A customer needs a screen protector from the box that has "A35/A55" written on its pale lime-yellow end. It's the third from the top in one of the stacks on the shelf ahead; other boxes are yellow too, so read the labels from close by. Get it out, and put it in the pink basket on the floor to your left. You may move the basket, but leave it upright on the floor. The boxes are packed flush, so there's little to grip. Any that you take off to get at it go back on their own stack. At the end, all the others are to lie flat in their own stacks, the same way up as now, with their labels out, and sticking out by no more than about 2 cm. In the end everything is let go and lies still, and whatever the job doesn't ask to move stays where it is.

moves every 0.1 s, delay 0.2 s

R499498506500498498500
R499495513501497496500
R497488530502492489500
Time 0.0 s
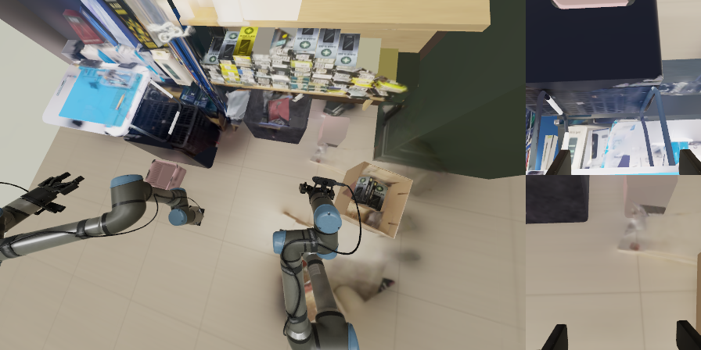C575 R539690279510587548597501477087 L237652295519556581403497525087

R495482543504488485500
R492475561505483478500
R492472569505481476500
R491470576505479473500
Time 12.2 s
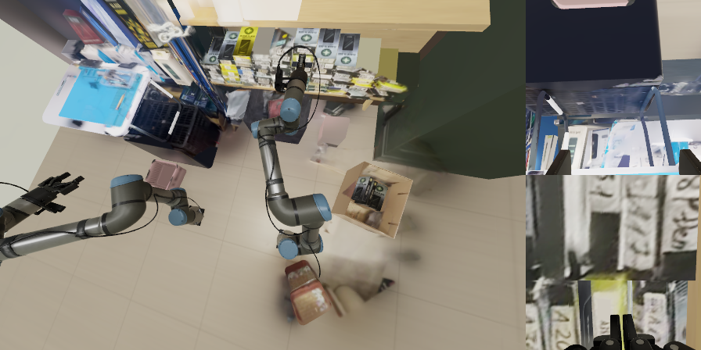C575 R528638417522514597503401513005 L237652295519556581403497525087

R501503500
R501506499
R500509499
R500510499
R500507500
R500504500
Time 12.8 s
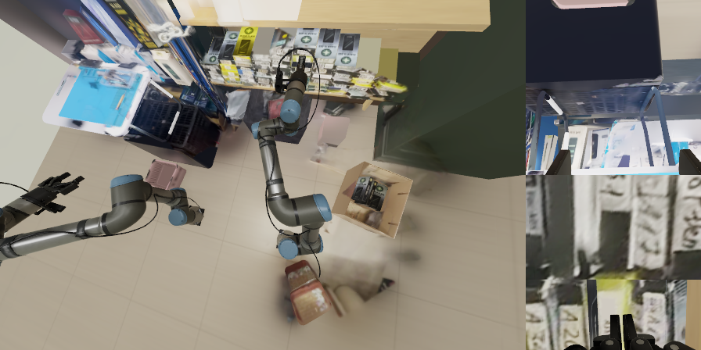C575 R528640416522513597503401513005 L237652295519556581403497525087

R500500500
hold
hold
hold
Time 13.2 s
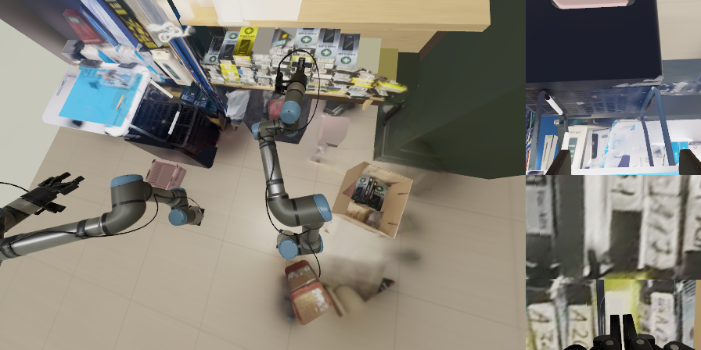C575 R528641416522514597503401513005 L237652295519556581403497525087

hold
R500500500
R500500501
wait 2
R500502501
R500502502
R500502502
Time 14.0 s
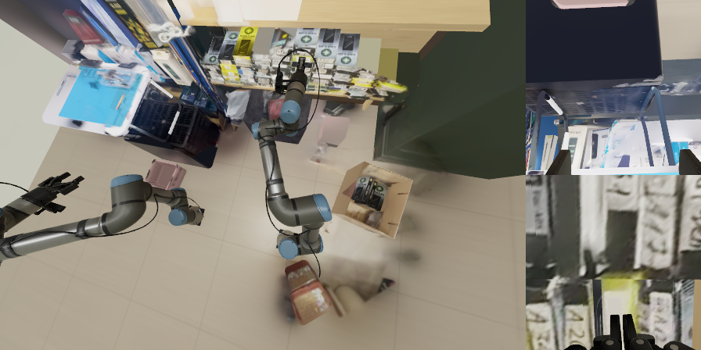C575 R528641416522513597503401513005 L237652295519556581403497525087

R500502501
R500500500
hold
R499500495
R498501490
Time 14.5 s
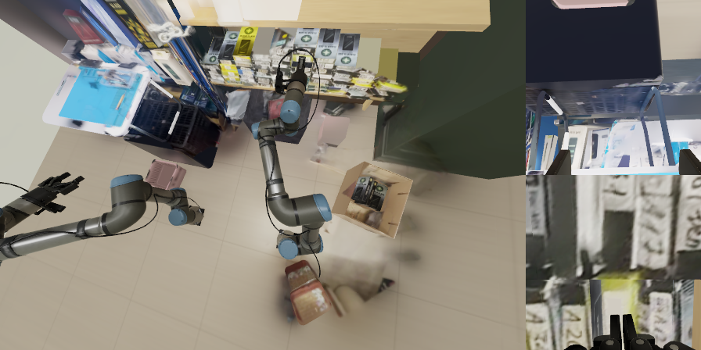C575 R528640416522513597503401513005 L237652295519556581403497525087

R497500486
R498497490
R499498495
R500498499
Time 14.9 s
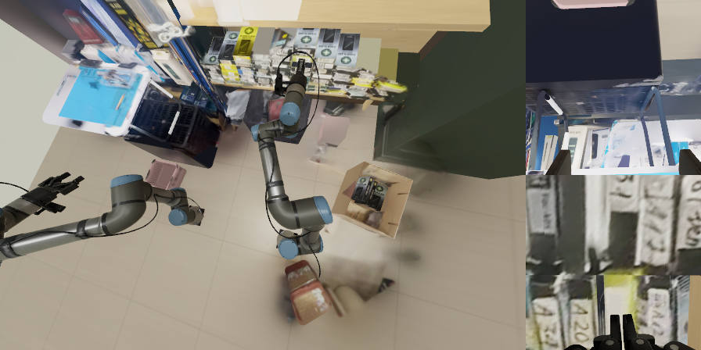C575 R527641414522514596503401514005 L237652295519556581403497525087

R499498499
R500498500501500500514
R500499501
R500499502502500500500
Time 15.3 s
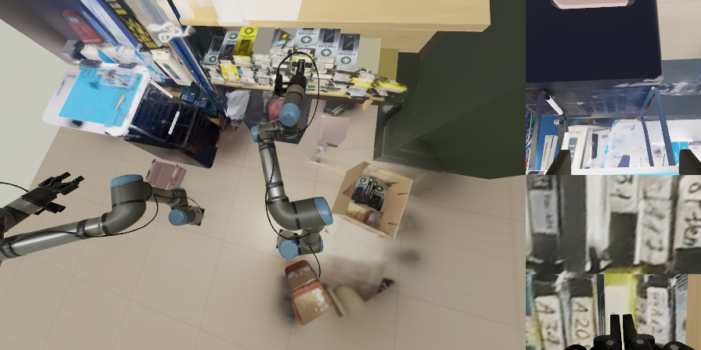C575 R527641413522514596503401513006 L237652295519556581403497525087

R500502503501501500491
R500503504501501499490
R500503504500501499491
R500502503
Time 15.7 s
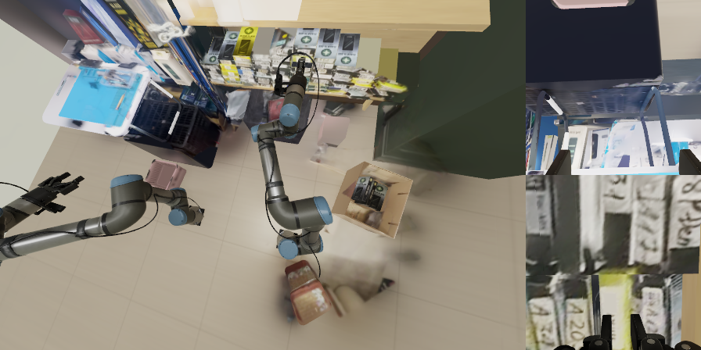C575 R527640413523512597503401511014 L237652295519556581403497525087

R500501503501500500500
R500502503
R500501504
R501502504
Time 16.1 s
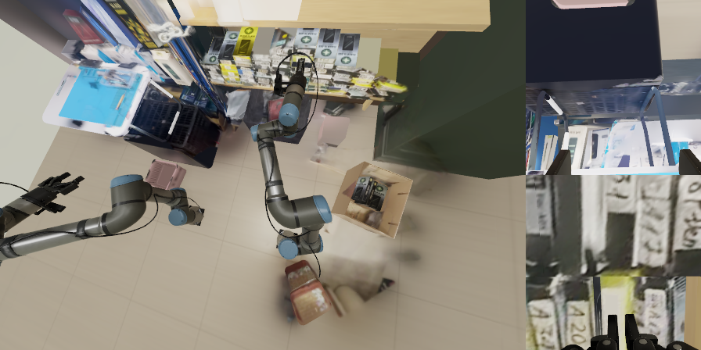C575 R527640414523511597503401510009 L237652295519556581403497525087

R501502503501500500500
R501502502
R500501502
R500502502
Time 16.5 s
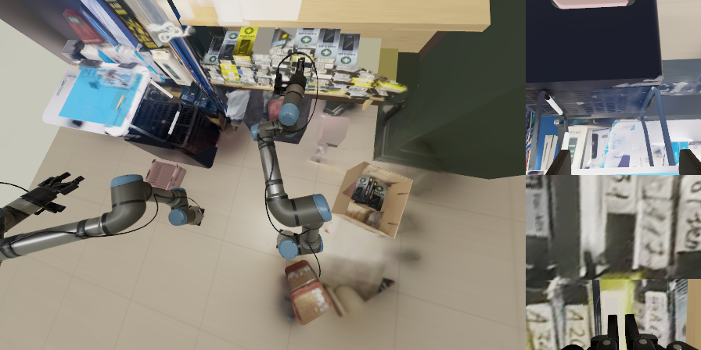C575 R527640415523510597503400509009 L237652295519556581403497525087

R501502501
R501502501
R501502501
hold
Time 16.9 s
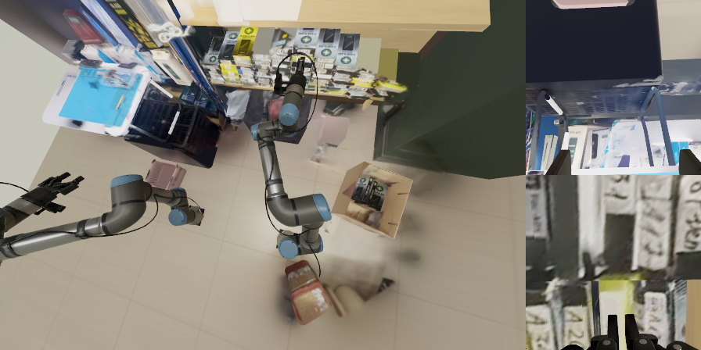C575 R527640416523509597503400509009 L237652295519556581403497525087

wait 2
R500502500499499499500
R500503500498499499500
R500502500
R500501501
hold
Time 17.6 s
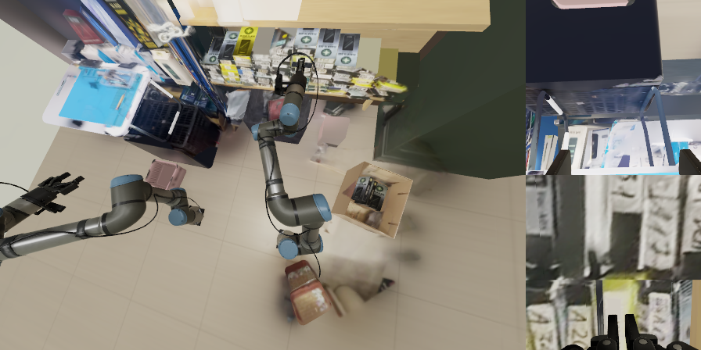C575 R527641416523510597502401510009 L237652295519556581403497525087

R501500502
hold
R501501502
hold
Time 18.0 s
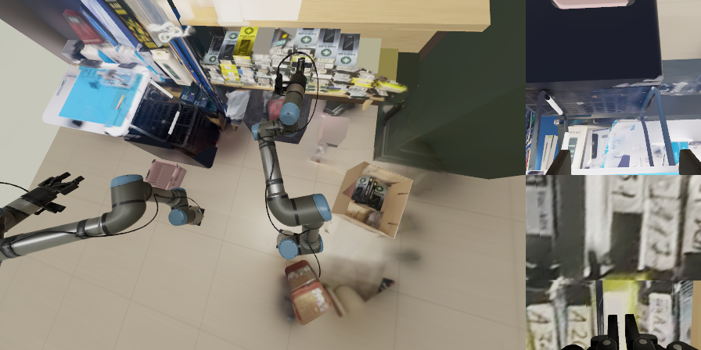C575 R528641416523511597502401511009 L237652295519556581403497525087

R500500501
hold
R500499501
R500498501
R500497501
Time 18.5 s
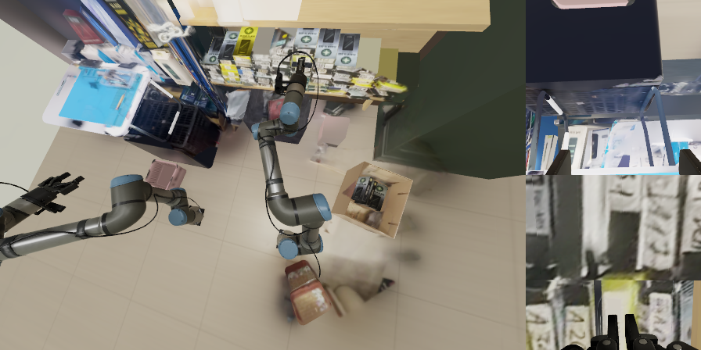C575 R528641416523511597502401511009 L237652295519556581403497525087

R500497501
R500499501500500500514
R500500501500500500514
R500502501500500500512
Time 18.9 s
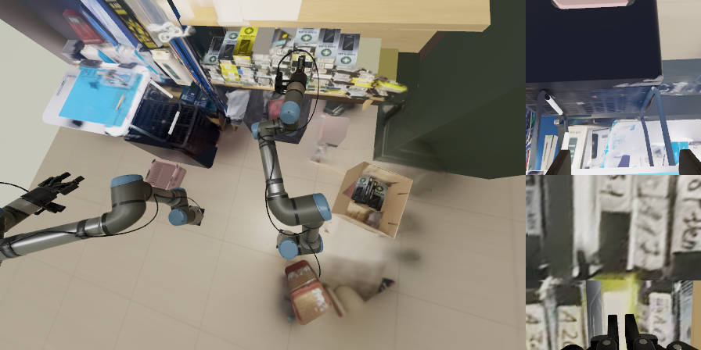C575 R528639416523511597502401510009 L237652295519556581403497525087

R500500500
hold
hold
hold
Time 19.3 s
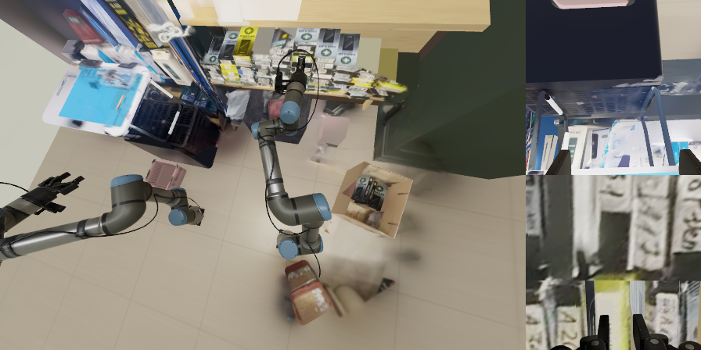C575 R528639417523511597502401510022 L237652295519556581403497525087

hold
R500498499
R500496500
R500494500
R500492500
R500494500500500500495
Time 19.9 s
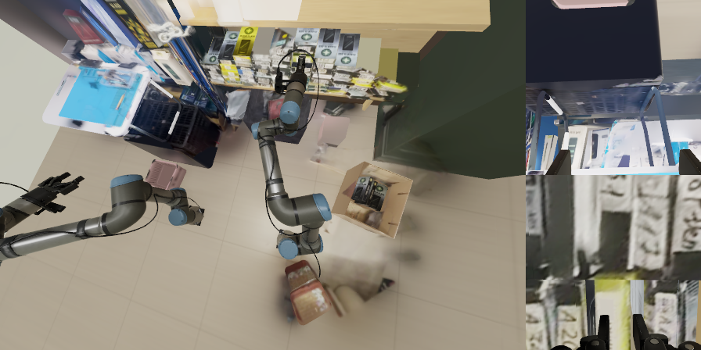C575 R528639416523511597502401511022 L237652295519556581403497525087

R500495501500500500495
R500497501500500500490
R500497501500500500495
R500499500500500500495
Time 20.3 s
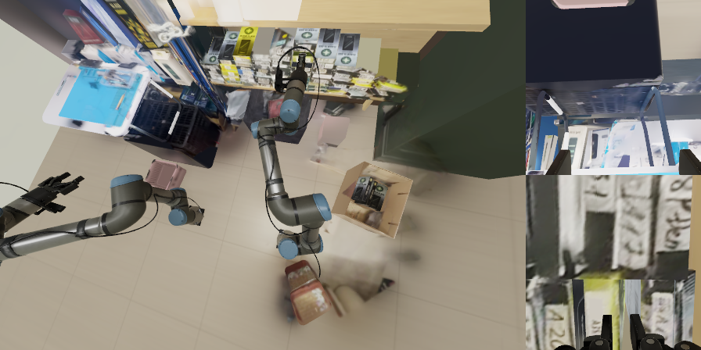C575 R528637416523511597502401511017 L237652295519556581403497525087

hold
hold
hold
hold
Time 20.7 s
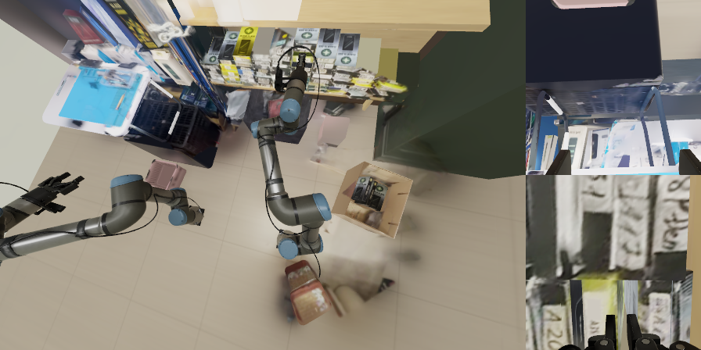C575 R528637416523511597502401511012 L237652295519556581403497525087

R500502500
R500504500
R500506499499501501500
R500505499
R500504499
R499503499
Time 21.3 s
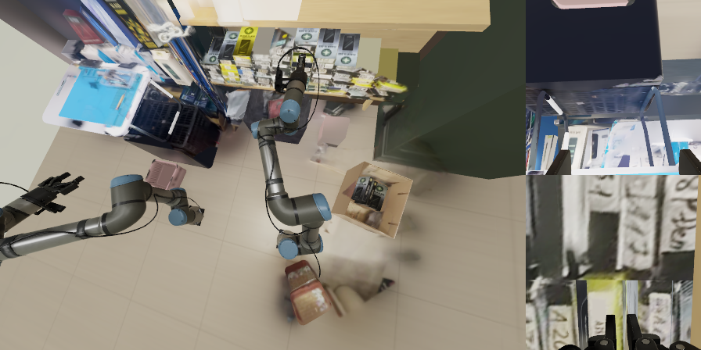C575 R528638416523511597502401511012 L237652295519556581403497525087

R499502499
R499501499
R499501500
hold
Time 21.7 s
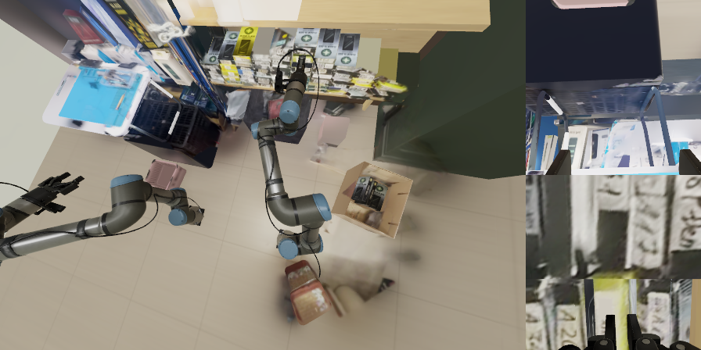C575 R528639416523512597503401511012 L237652295519556581403497525087

R499501501
hold
R500501502
R500500502
hold
R500499501
R500497501
R500496501
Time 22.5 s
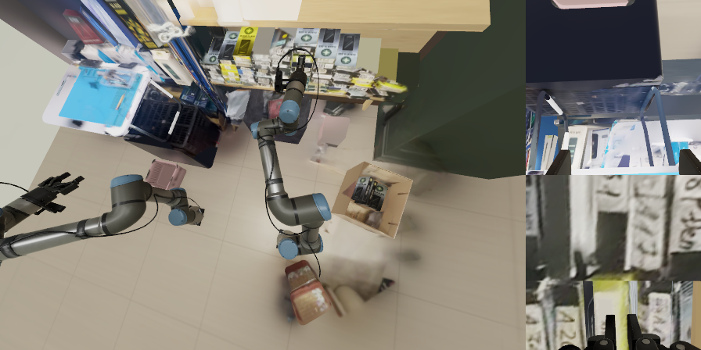C575 R528639417523512597503401511012 L237652295519556581403497525087

R500495501
R501497501
hold
R500500501500500500518
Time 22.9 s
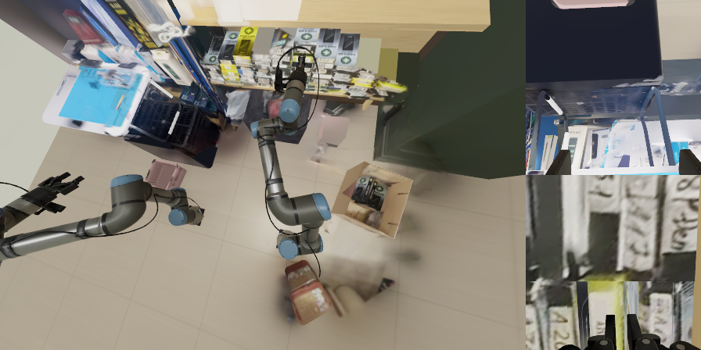C575 R528638417523512597503401512012 L237652295519556581403497525087

R501500500500500500518
R501500500500500500517
hold
hold
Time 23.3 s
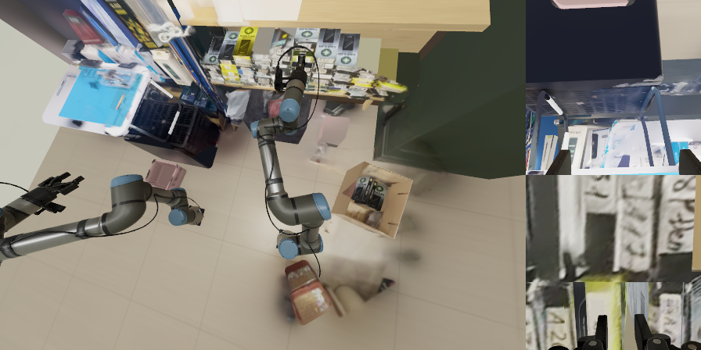C575 R528637417523512597503401511028 L237652295519556581403497525087

hold
R500500499500500500494
R500500498499500500494
R499501498499500500484
R499500497500500500489
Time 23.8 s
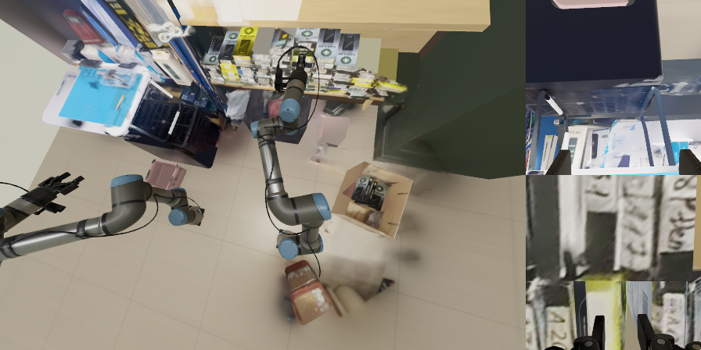C575 R528638417523512597503401512027 L237652295519556581403497525087

R499501498501500500480
R499501499501500500490
R499501500500500500491
R499501500
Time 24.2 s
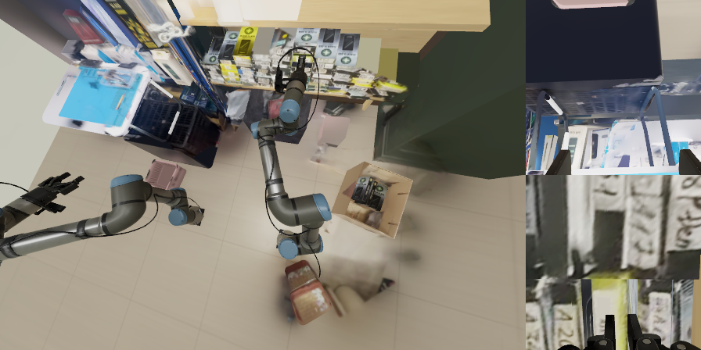C575 R528639416523512596503401512008 L237652295519556581403497525087

R499503500
R499503500
R499503499
R499502499
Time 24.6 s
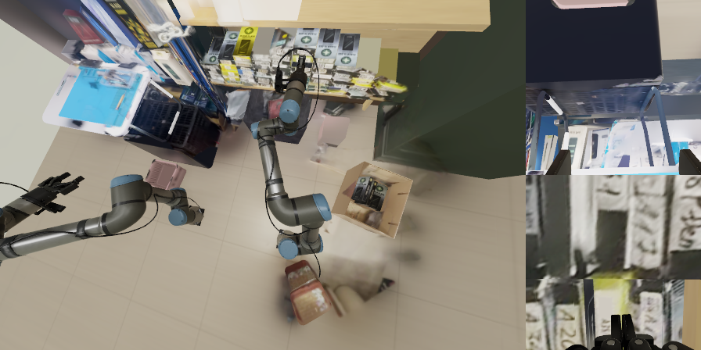C575 R528639416523512596503401512004 L237652295519556581403497525087

R499502499
R499500499
R499500499
R499499500
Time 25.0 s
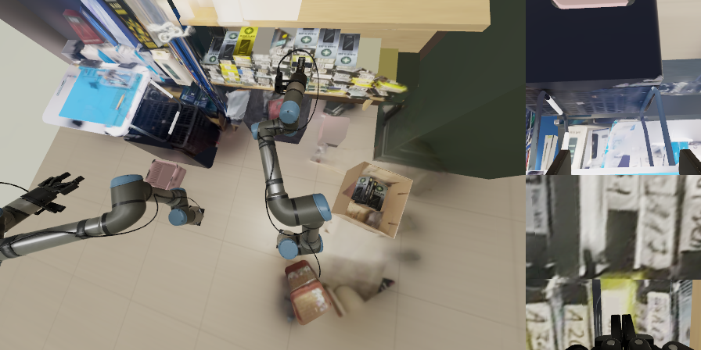C575 R528641416523513596503401512004 L237652295519556581403497525087

hold
hold
R499500501
hold
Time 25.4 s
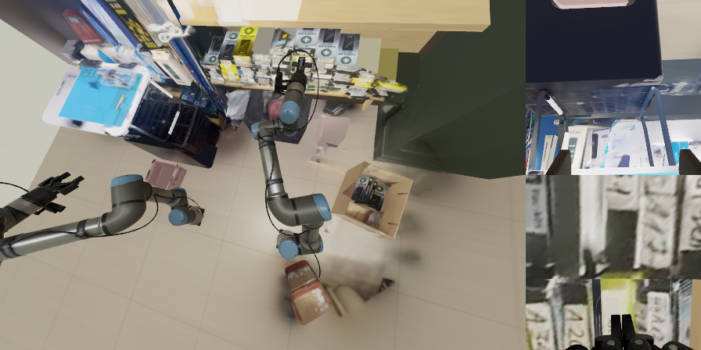C575 R528641416523512596503401512004 L237652295519556581403497525087

R500500502
hold
hold
R500503501
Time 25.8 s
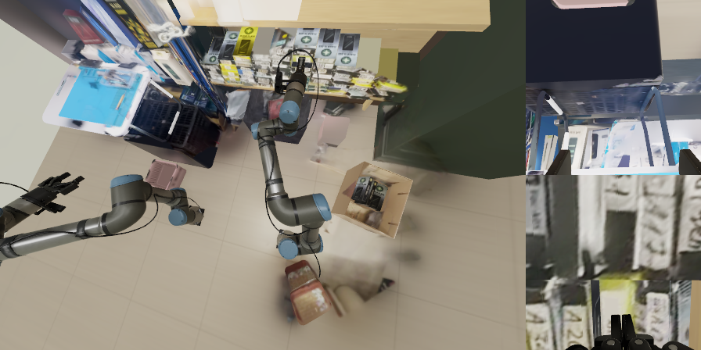C575 R528640416523512596503401512004 L237652295519556581403497525087

R500503501
R500502501
R500502501
R500502501
R500502501
R500502501
hold
R500501501
R500500501
hold
R500500501
R500500501
